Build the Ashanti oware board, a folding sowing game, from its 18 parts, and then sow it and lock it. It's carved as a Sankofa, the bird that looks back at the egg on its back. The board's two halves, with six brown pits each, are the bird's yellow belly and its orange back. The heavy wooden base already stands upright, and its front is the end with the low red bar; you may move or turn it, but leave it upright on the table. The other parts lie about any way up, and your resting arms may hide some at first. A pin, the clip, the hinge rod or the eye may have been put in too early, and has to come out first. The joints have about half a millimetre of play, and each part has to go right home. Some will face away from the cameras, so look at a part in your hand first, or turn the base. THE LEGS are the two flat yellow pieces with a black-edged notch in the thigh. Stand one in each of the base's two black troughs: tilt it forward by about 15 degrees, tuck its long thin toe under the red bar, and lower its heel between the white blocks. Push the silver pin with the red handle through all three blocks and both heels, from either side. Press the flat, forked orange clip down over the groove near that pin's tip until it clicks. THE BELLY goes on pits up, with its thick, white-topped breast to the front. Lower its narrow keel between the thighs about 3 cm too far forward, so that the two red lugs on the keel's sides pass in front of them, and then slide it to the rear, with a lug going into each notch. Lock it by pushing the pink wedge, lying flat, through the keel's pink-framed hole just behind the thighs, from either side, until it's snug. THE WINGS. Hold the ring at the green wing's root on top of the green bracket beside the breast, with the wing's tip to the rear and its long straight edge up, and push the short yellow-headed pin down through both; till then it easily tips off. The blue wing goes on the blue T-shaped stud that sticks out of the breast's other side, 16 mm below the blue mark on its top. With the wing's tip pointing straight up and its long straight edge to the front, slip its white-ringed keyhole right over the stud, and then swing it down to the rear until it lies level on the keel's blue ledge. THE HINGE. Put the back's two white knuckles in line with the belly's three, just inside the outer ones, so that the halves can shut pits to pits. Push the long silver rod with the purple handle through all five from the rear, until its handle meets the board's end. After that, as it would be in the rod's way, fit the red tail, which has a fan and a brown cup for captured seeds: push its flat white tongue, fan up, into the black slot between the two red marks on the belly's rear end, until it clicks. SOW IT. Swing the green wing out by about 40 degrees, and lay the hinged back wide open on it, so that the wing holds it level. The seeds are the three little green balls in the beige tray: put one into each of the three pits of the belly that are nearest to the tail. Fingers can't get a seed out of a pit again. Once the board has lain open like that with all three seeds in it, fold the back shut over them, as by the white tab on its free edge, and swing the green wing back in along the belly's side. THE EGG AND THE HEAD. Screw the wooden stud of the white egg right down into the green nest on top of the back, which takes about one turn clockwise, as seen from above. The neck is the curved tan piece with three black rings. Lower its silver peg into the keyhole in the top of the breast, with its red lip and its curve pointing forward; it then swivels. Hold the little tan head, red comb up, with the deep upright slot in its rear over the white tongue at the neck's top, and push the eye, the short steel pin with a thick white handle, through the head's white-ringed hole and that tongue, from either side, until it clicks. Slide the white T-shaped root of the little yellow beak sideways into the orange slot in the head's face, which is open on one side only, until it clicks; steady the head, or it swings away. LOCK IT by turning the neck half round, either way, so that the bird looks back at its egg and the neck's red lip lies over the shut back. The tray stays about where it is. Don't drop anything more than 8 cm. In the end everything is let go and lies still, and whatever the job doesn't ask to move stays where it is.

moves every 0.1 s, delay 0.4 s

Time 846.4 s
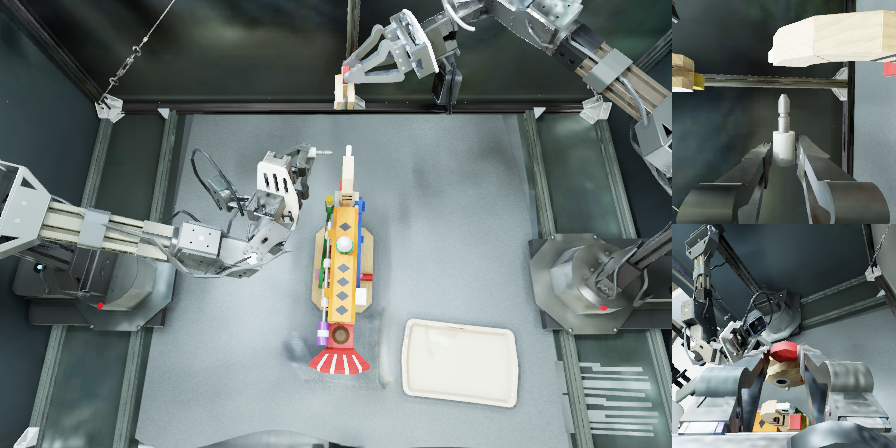C571 R503624350412538471495553585024 L489650335529526592500596473015

R504519500494502499490
R503516498495502499490
R503514498496501500490
R502510499497501500490
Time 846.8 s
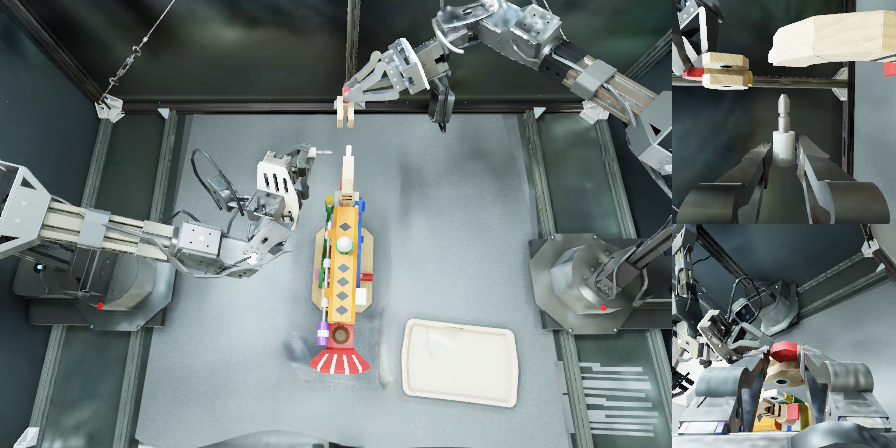C571 R504636350413539471500560580024 L489650335529526592500596473015

R502507498497501500490
R502505497497501500490
R502504495497501500490
R502500496
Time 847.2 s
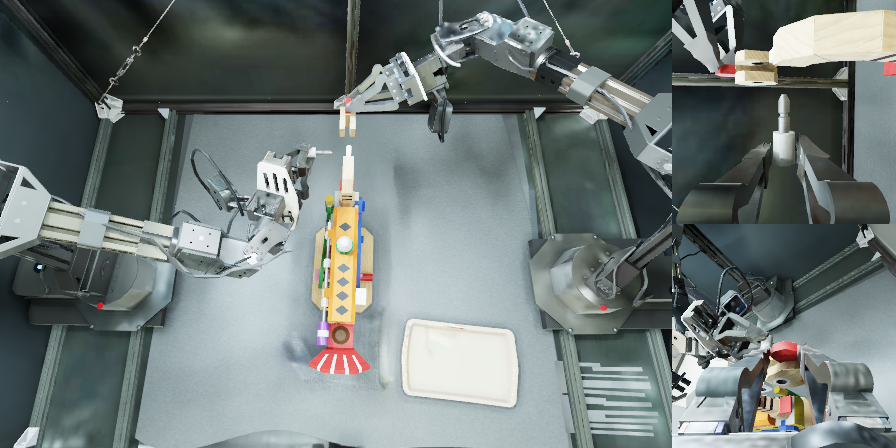C571 R505642350413539471502562579024 L489650335529526592500596473015

R501496494
R500493491
R500492490
R499490490
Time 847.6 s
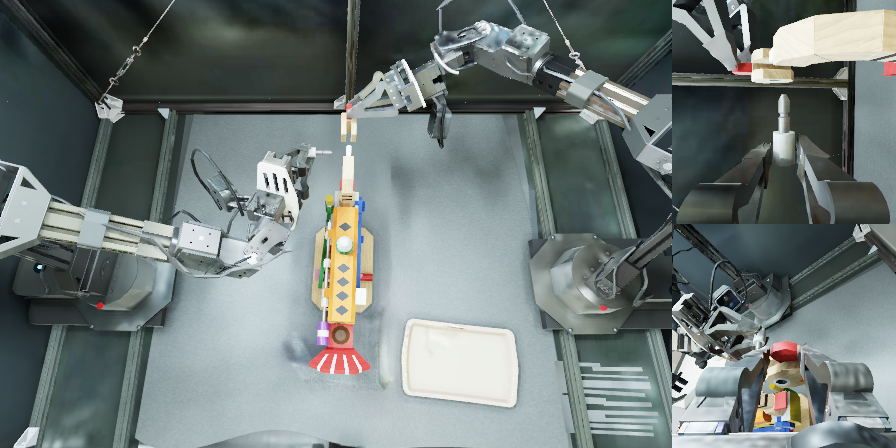C571 R506645350413540472504563578024 L489650335529526592500596473015

R499490491
R499491493
R499491493
R499490493
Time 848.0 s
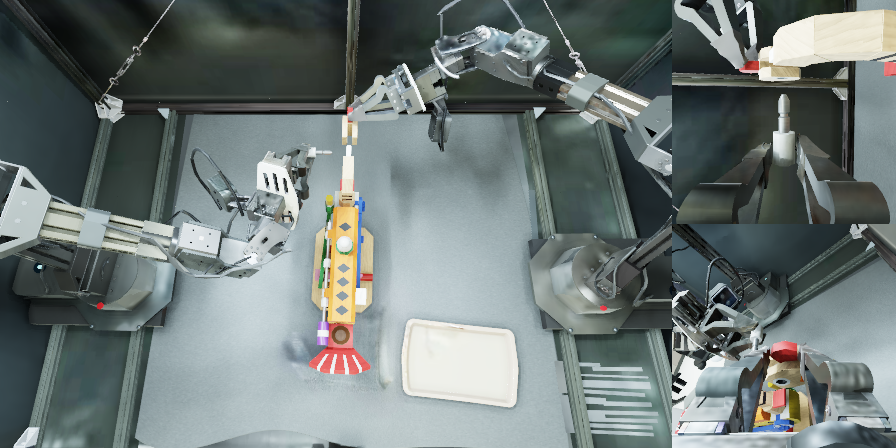C571 R506646349413540472504563578024 L489650335529526592500596473015

R499492495
R500496497
R500498499
hold
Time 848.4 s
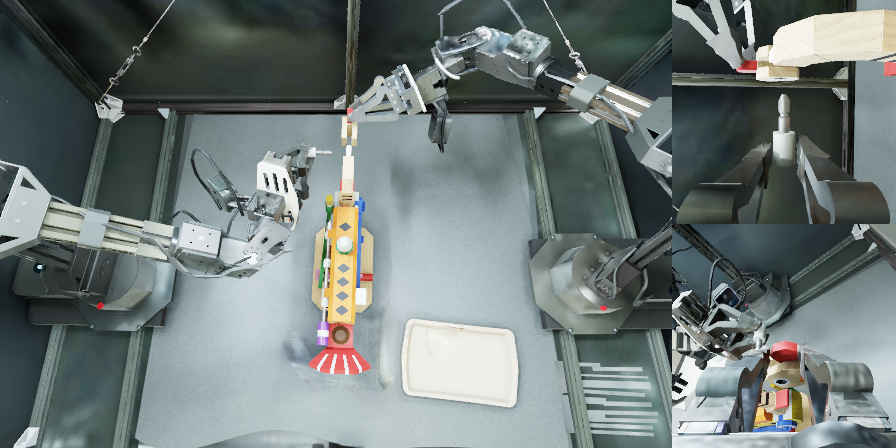C571 R506645348412539472503563578024 L489650335529526592500596473015

hold
hold
hold
R500500497 L502501500
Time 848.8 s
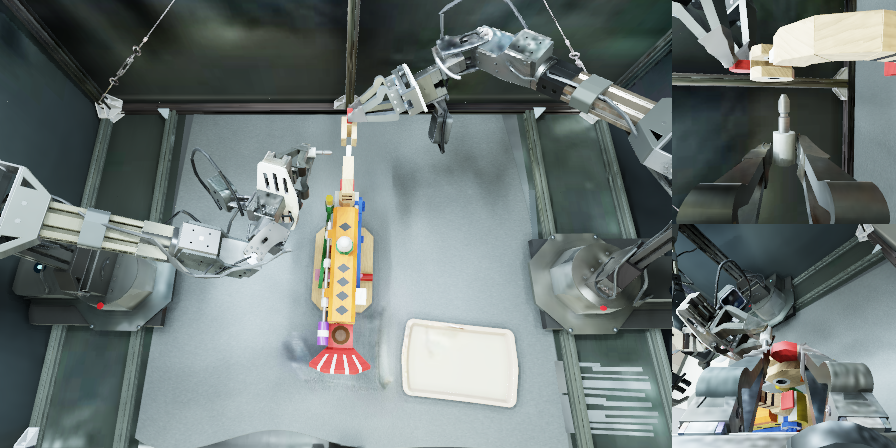C571 R506644348412539472503563577024 L489650335529526592500596473015

R500500494 L505500500500501500490
R500500493 L506500500
R500501493 L508498500500502499490
R500502493 L506497500
R500502493 L504496501
R500502493 L503496501
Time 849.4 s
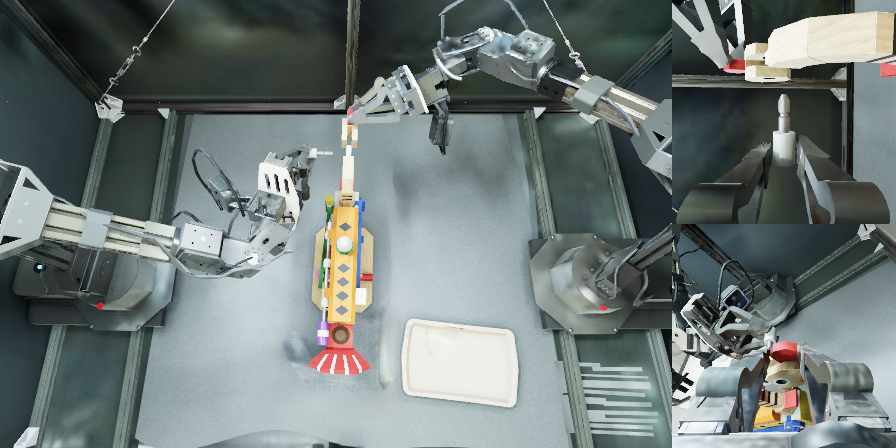C571 R506643346412538471502564577024 L489651335530526592499596473015

R500502493 L502497502
R499501493 L502496501
R499502493 L502496502
R499502492 L501497501
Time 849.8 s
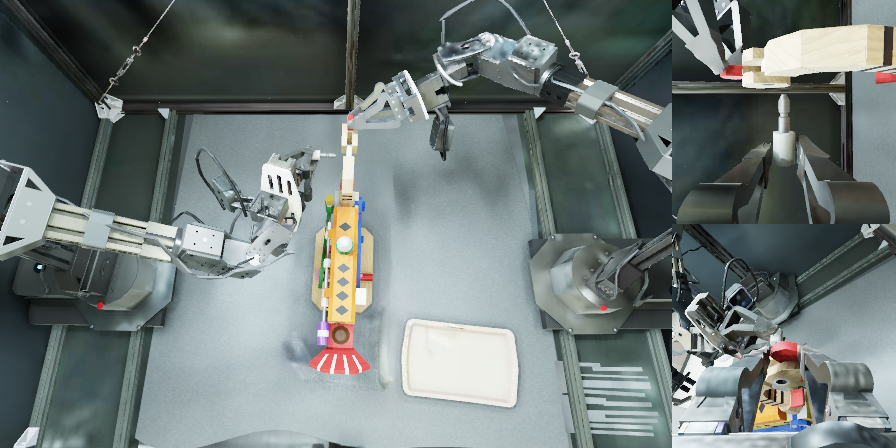C571 R506643343412538471503564577024 L490651335531526591498596473015

R500502493
R500502496
R500502498
R500503500
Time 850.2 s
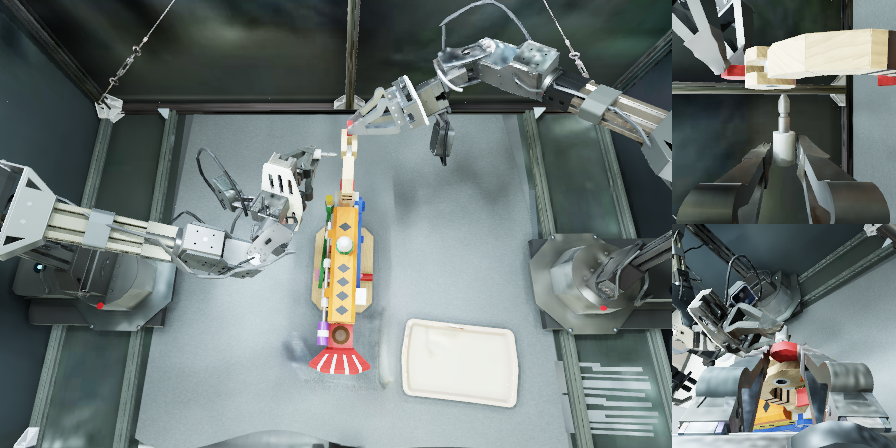C571 R505643340412538471503564577024 L491651335531526591499596473015

R500503500
R499503499
R499503500
R500503500
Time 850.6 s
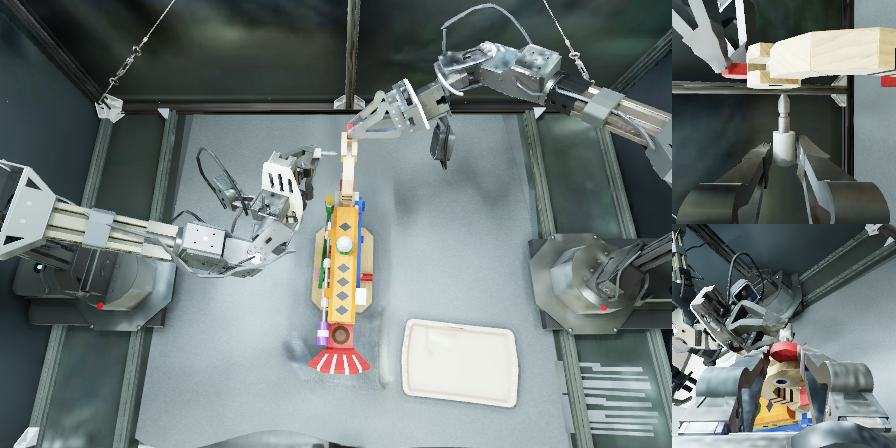C571 R506643339412538472503564577024 L491651335531526591499596473015

R500503500
R500502501
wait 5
R500501499
hold
R500502498
R500501497
R500502497
R500501497
R500500497
R499499497
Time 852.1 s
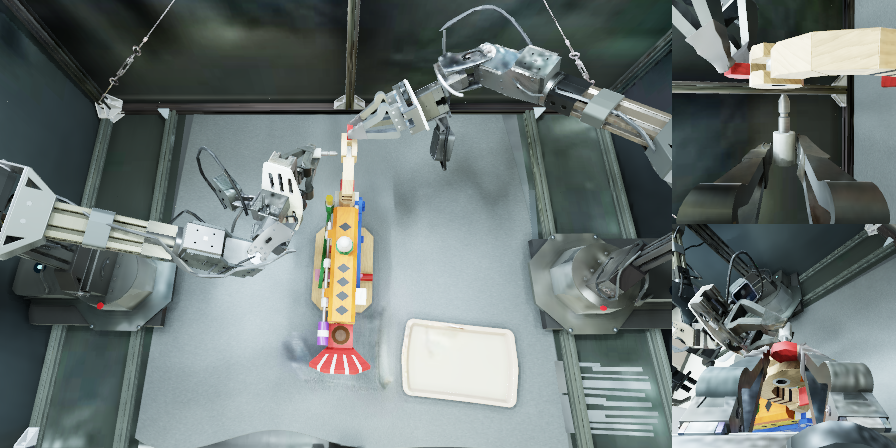C571 R506643339412539472503563577024 L491651335531526591500596473015

R499499497
R499498497
R499499497
R500499498
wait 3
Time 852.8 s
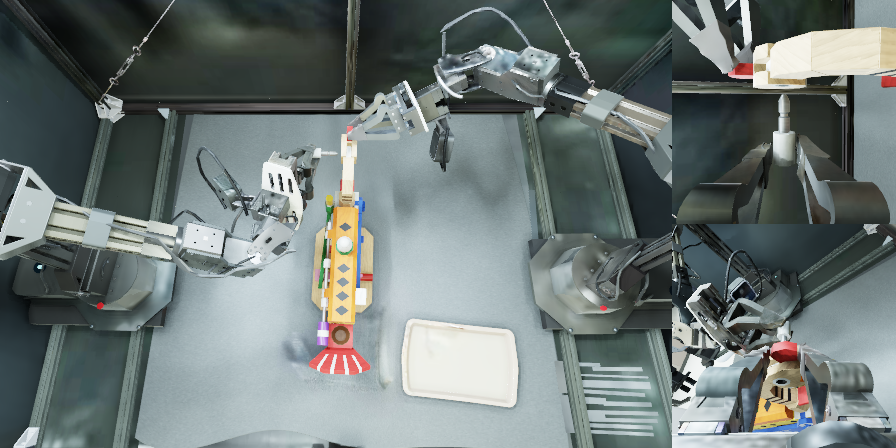C571 R505644339412539472503564577024 L491651335531526591500596473015

L500500500
L502499498501500500490
L502500498502501500490
L504499497
L503500497
L502501498
L501501498
L501501498
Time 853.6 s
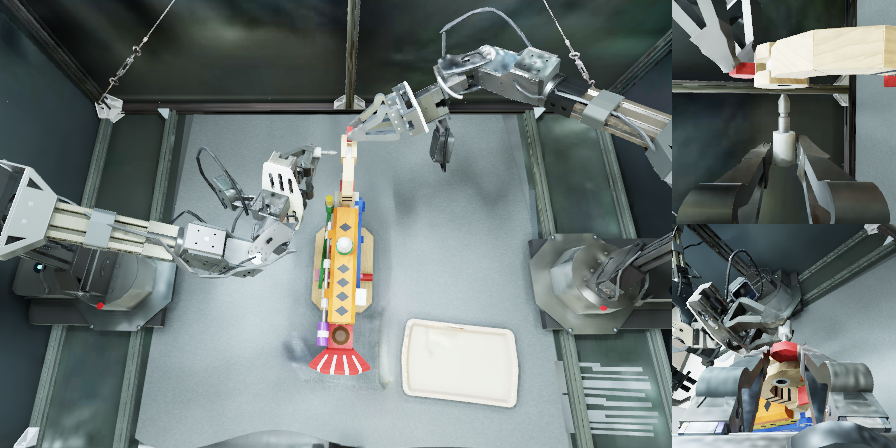C571 R505644339412539472503563577024 L491650335531525592500597474015

L501501498
L502501498
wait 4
L502500499
L503499499
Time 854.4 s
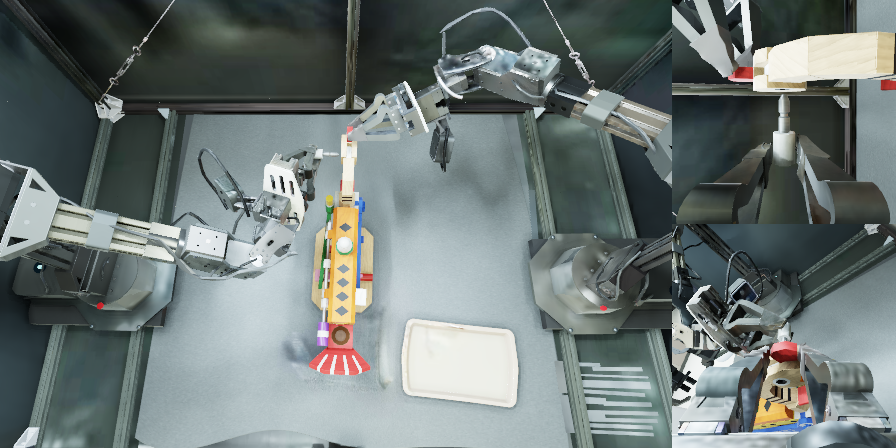C571 R505644339412539472503563577024 L492651335532524592499597475015

L504499499
L504499500
L504499500
L504499500
L505499500
L505499500
L504500500
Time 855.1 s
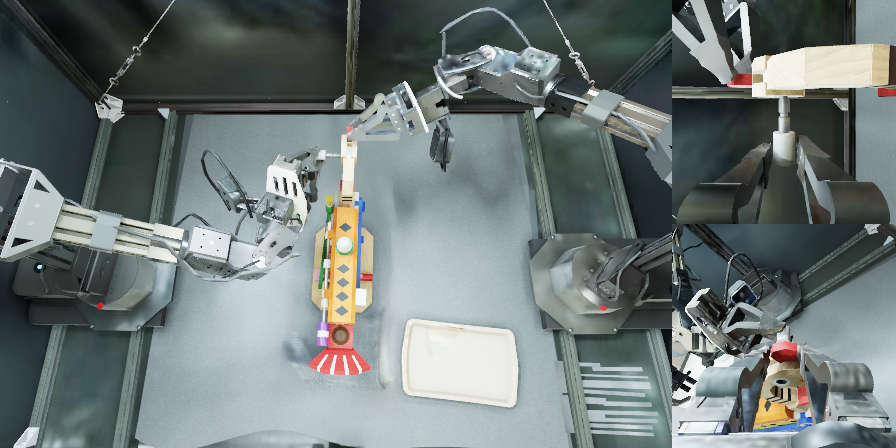C571 R506644339412539472503563577024 L493650334532524592500597475015

hold
hold
hold
hold
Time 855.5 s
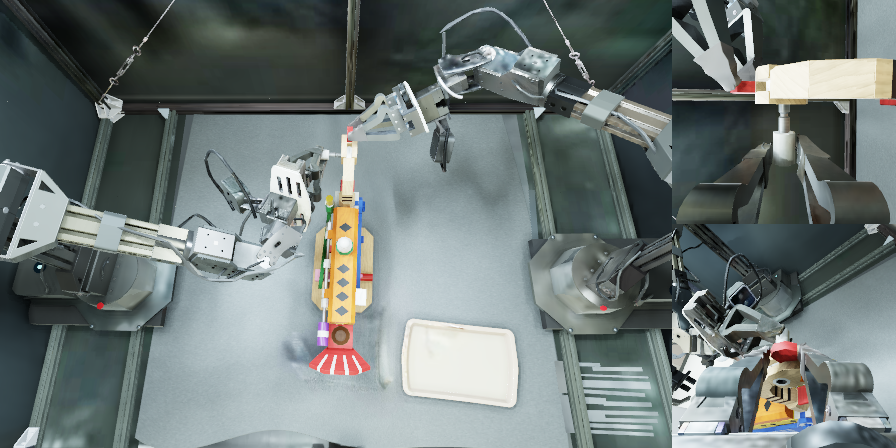C571 R506644339412539472503563577024 L495650334532524592500597475015

hold
hold
hold
L502500499
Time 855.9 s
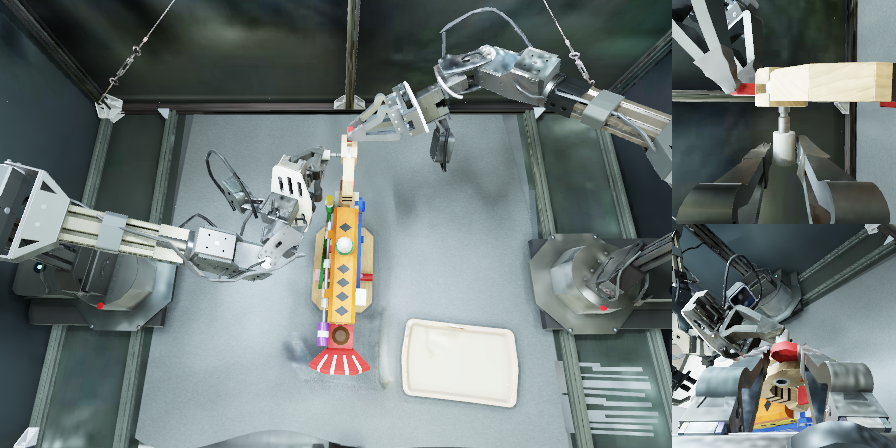C571 R506644339412539472503563577024 L495650334532524592500597475015

L504500499
L506500499
L507500499
L507501498501501501490
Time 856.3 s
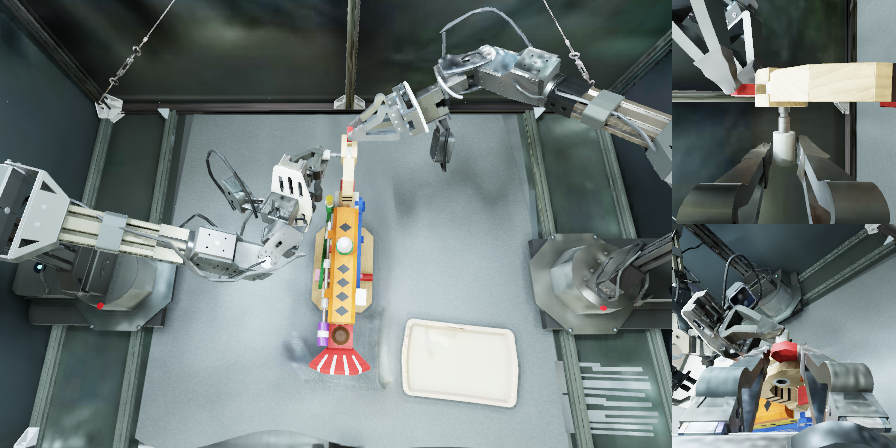C571 R506644339412539472503563577024 L495650334532524592500597475015

L508500498
L509499497
L509500497
L509499497500502500490
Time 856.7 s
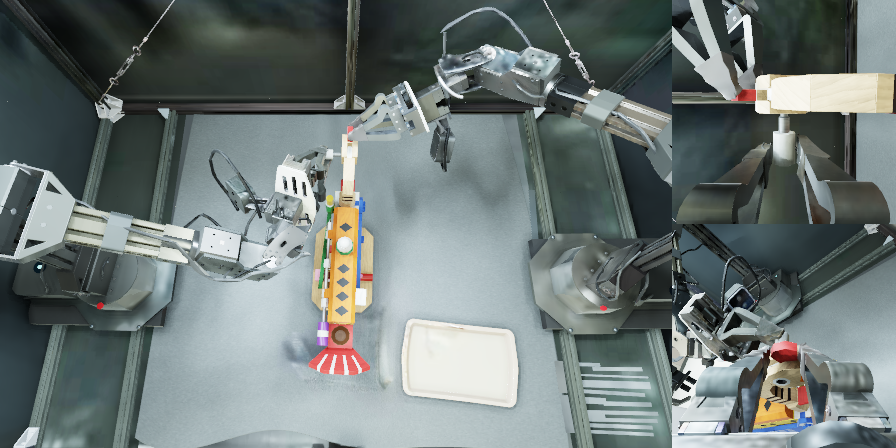C571 R506644339412539472503563577024 L496650334531524592500597475015

L509500496
L506500497
L504500497
L504500497
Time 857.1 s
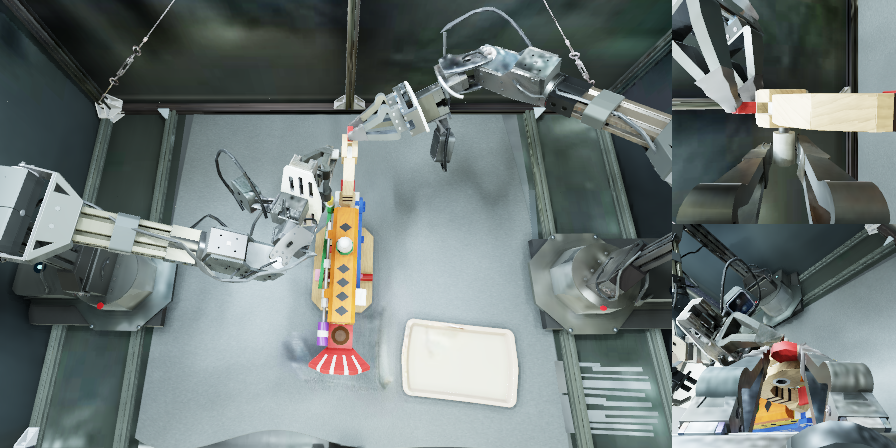C571 R506644339412538472503564577024 L499650334532524592499597475015

L503500497
L503499497
L504500497
L504500497
